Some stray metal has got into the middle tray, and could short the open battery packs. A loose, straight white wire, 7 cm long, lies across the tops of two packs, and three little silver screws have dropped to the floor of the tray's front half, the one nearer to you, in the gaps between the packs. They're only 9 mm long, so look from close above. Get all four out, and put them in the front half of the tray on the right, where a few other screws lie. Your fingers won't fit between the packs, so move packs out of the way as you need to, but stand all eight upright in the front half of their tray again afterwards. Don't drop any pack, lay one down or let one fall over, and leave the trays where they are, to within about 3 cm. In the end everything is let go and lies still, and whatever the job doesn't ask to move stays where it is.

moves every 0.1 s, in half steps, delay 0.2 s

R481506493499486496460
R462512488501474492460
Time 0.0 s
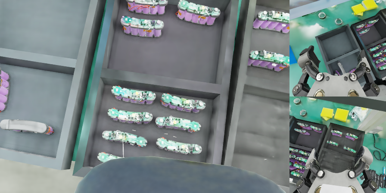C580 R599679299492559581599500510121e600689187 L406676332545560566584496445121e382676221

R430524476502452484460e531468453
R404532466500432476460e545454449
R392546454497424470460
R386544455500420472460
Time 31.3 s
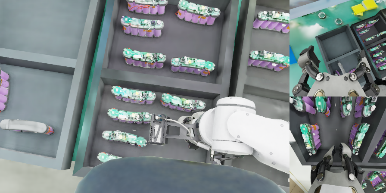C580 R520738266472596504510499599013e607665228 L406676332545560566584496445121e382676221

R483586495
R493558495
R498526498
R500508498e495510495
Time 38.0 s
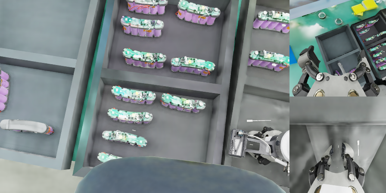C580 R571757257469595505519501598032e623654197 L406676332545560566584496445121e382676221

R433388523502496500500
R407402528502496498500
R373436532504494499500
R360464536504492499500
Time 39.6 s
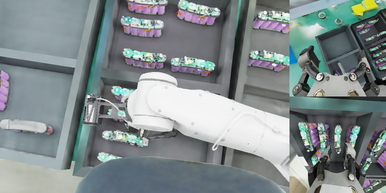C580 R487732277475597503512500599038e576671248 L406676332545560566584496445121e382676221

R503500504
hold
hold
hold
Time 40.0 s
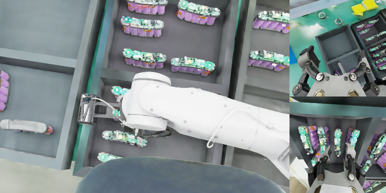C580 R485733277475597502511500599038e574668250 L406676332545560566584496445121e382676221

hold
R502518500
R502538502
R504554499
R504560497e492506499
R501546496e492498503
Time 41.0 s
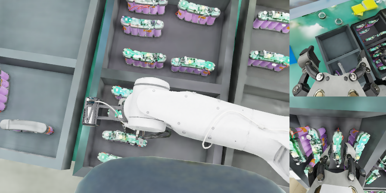C580 R485745277475597502512501599034e573670249 L406676332545560566584496445121e382676221

R502502500500500500471
R502502500500500500471
R500486500
R500470500
R498472502
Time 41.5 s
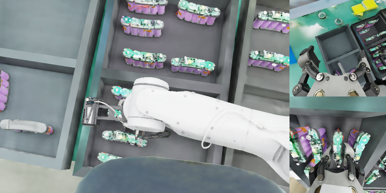C580 R485745277475597502511501599030e572670249 L406676332545560566584496445121e382676221

R497484505
R500494502
R498494502
R498494502
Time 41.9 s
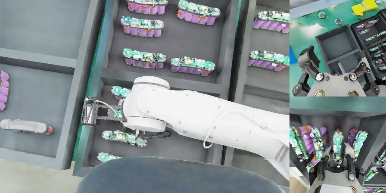C580 R485742276476597502511501599030e573669250 L406676332545560566584496445121e382676221

R498494502
R498496502
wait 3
R522500497
R545500491
R591500486500504500490
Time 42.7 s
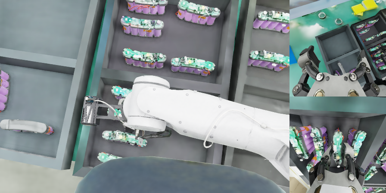C580 R486742277475597502511501599030e575668249 L406676332545560566584496445121e382676221

R625502481
R643504480500504498490
R642504478500506498490
R609510483
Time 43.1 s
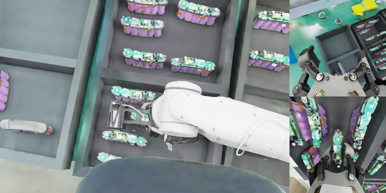C580 R504741273475597502512501599030e589666243 L406676332545560566584496445121e382676221

R577520488
R535522493
R513524492
R501516494
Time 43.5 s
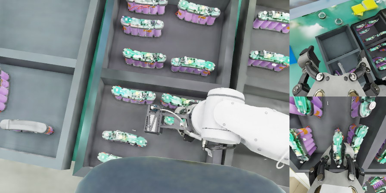C580 R522743271475597503515500599030e604662234 L406676332545560566584496445121e382676221

R499508496
R500504498
R499504496
R499504496
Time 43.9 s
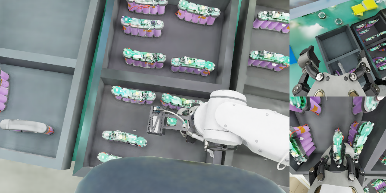C580 R523745270475597503515501599030e605663233 L406676332545560566584496445121e382676221

R500504498
hold
hold
hold
R500500498500500500514
R500500498500500500510
R500502498500500500508
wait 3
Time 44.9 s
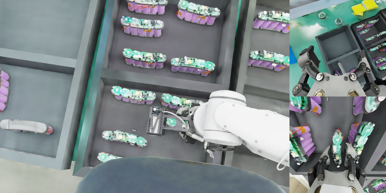C580 R523745270475597503515500599039e605663233 L406676332545560566584496445121e382676221

R500480500
R498458500
R478418501
R463394498502502500500
R422402492502502502500
R392422484502502502500
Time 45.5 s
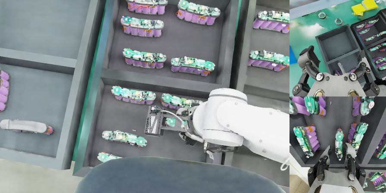C580 R521735269476597502516502599039e604661235 L406676332545560566584496445121e382676221

R368456474502502502500
R360478471
R380518470500500502500e399500556
R403544475e415500539
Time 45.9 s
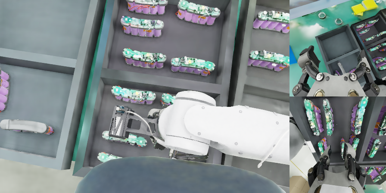C580 R500723266476597504521501598039e591660245 L406676332545560566584496445121e382676221

R451554487
R477552493
R495532497
R499510496e498494502
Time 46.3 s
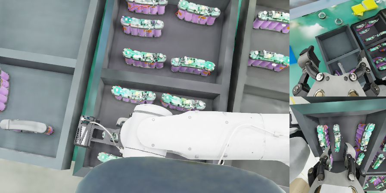C580 R484730262475597505521500598039e577662252 L406676332545560566584496445121e382676221

Re499490504
hold
hold
hold
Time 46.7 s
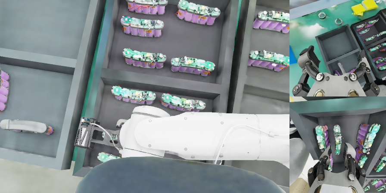C580 R484733262476597504521501598039e576662252 L406676332545560566584496445121e382676221

R500518500
R500538500
R502556498
R501560496
R501544496
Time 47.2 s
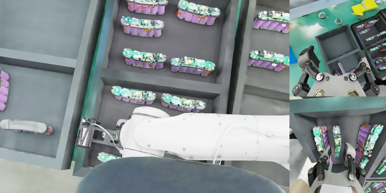C580 R484738262475597505521500598039e575664252 L406676332545560566584496445121e382676221

R502528498
R500512500500502500461
R502506500500502500461
R500502498500500500473
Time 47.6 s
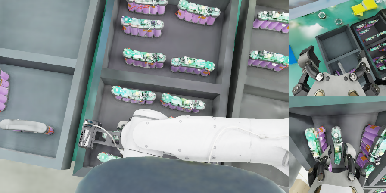C580 R484745262475597505521501598033e574667251 L406676332545560566584496445121e382676221

R500502498500500500473
R500502500500500500472
R500486500
R500470498
R498474502
R497486507
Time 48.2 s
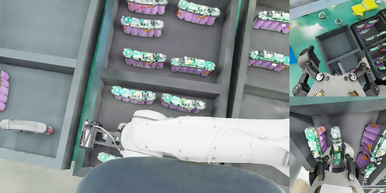C580 R484744261476597504521501598028e574667251 L406676332545560566584496445121e382676221

R501496504
R499496504
R499496504
R499496504
R498496502
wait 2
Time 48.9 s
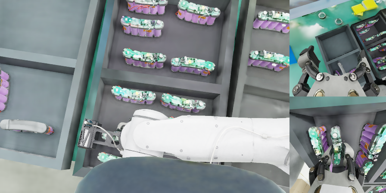C580 R484742261476597505521501598028e575666251 L406676332545560566584496445121e382676221

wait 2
R524500496
R549500492500498500490
R595502487500496500490
R626502480500494500490
R647504479500496498490
